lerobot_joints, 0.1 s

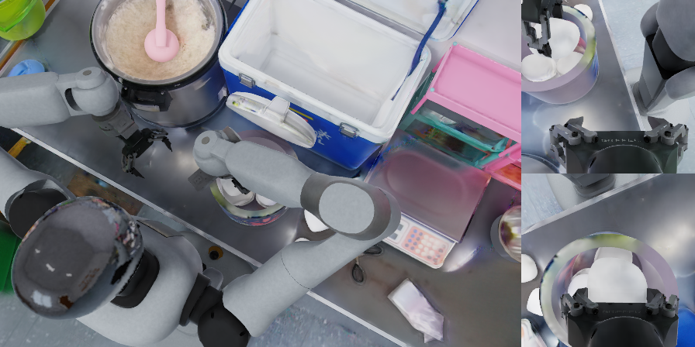R joints -123 -72 91 122 24 -21 -61, 316 -40 204, 12 -4 -99, 37 93 1, 85. L joints 134 7 -100 -134 -34 36 73, 235 158 237, -11 -41 -90, -97 24 0, 101. Camera 76 -245 1397, 23 12 -97, 48 -88 0
{"right_j1.pos": -122.6, "right_j2.pos": -71.6, "right_j3.pos": 91.1, "right_j4.pos": 122.3, "right_j5.pos": 23.7, "right_j6.pos": -21.1, "right_j7.pos": -61.4, "right_grip.pos": 83, "left_j1.pos": 133.9, "left_j2.pos": 6.8, "left_j3.pos": -100.2, "left_j4.pos": -134.3, "left_j5.pos": -34.4, "left_j6.pos": 36.1, "left_j7.pos": 73.0, "left_grip.pos": 99}

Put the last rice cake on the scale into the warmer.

{"right_j1.pos": -126.7, "right_j2.pos": -73.5, "right_j3.pos": 87.9, "right_j4.pos": 122.7, "right_j5.pos": 21.2, "right_j6.pos": -23.5, "right_j7.pos": -57.8, "right_grip.pos": 77, "left_j1.pos": 133.9, "left_j2.pos": 6.8, "left_j3.pos": -100.2, "left_j4.pos": -134.3, "left_j5.pos": -34.4, "left_j6.pos": 36.1, "left_j7.pos": 73.0, "left_grip.pos": 100}
